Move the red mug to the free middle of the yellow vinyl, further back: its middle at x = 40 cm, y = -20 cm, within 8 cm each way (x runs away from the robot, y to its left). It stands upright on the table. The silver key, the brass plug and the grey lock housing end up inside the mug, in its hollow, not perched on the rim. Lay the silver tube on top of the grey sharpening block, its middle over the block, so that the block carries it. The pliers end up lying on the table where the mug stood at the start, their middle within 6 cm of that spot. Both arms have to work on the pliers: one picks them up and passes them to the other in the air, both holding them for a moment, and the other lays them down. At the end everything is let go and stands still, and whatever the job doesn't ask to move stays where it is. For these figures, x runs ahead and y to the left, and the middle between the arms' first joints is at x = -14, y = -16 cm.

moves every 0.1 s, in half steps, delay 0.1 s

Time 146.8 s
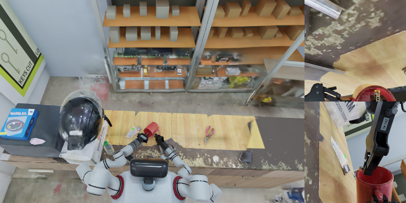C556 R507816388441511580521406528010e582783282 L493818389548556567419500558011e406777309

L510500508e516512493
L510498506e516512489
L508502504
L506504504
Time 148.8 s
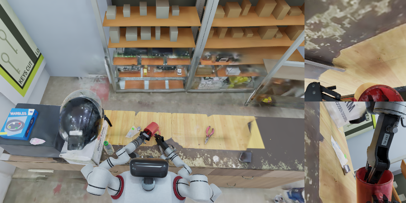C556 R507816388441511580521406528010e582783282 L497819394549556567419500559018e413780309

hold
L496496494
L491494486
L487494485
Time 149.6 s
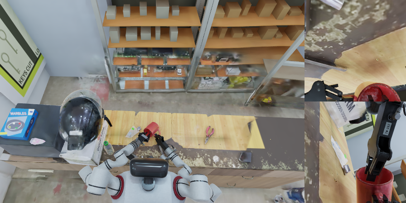C556 R507816388441511580521406528010e582783282 L495817390549555567419500559018e410780305

L481494489
L480496497494494500500
L480498503490486500500
L484494509492486498506e518508505
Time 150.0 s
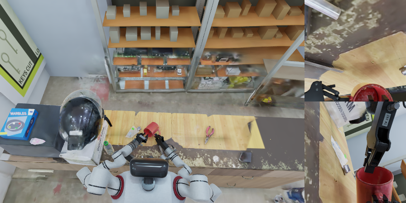C556 R507816388441511580521406528010e582783282 L490816389546557567417501556018e408780304

L490492510494488498506
L487496513494488498507
L488494511494488498500
L487496513492488500505e505494528
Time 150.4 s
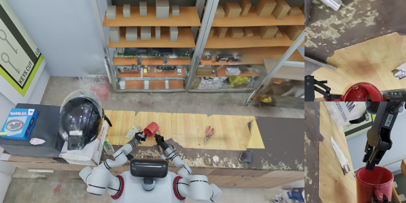C556 R507816388441511580521406528010e582783282 L487816391540560569412504548025e411781306

L489494513492488498500e501490534
L487494513494488500505
L485496513494488500500
L487496513494488500505
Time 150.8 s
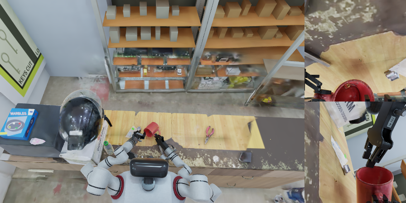C556 R507816388441511580521406528010e582783282 L484815393535564569409507540030e413780310

L487496513492488500500e499486534
L488496511492488498505e498482538
L485496513494490500500
L485498513492488500505
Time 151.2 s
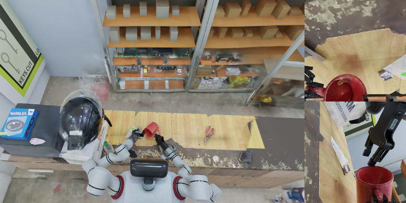C556 R507816388441511580521406528010e582783282 L481814396529567568405510530036e414778316

L485498513492486500500
L490496510492486498506e508480538
L488498511490484498500e504474544
L485498515492484502507
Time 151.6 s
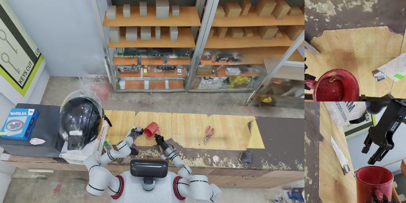C556 R507816388441511580521406528010e582783282 L478814398523571567403512520042e416776321

L487498515490484500505
L491498514488482499506e518474541
L493498514488480499500e516468545
L491498516488480501500
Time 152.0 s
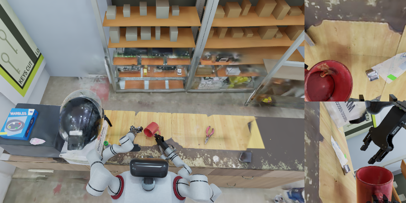C556 R507816388441511580521406528010e582783282 L475814401514576564401514505049e419772329

L493500514488478501500
L500500506492486498500
L504502506490486498500e517474529
L498508508486478499500e524466535
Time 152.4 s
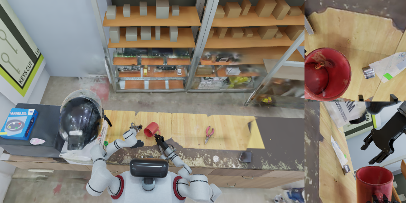C556 R507816388441511580521406528010e582783282 L473814404505581558402514488051e425767335

L501500512490482500500
L502502508490484500500
L506506504490484498500
L508504502490484498500
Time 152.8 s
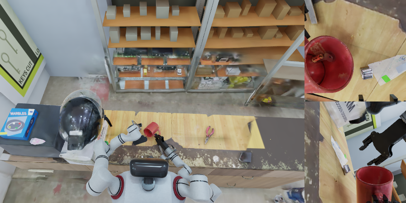C556 R507816388441511580521406528010e582783282 L472816407497585552404513473051e431762341

L508504502490486498500e525474519
L508504504492488498500e521474519
L506502506494488500500
L506502504492488500500
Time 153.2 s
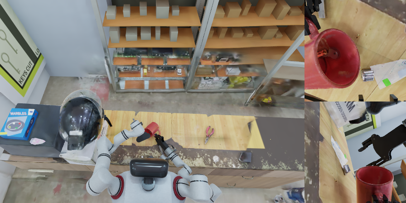C556 R507816388441511580521406528010e582783282 L472817408492589546408511462051e436758344

L510504502492488498500
L508504504494488498500
L510504502492490498500
L510502504492488498500
